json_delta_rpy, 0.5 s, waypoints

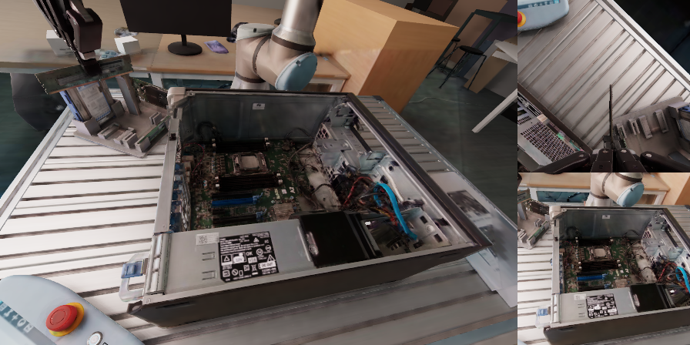R 314 -332 246, -4 -4 -100, -73 -68 6, 2. Camera 693 -158 410, -63 23 -75, 20 97 13

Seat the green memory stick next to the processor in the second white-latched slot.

{"arm": {"position": {"x": 0.8, "y": 189.5, "z": -11.1}, "rotation": {"roll": 3.4, "pitch": -0.7, "yaw": -27.0}, "grip": 0.00}}
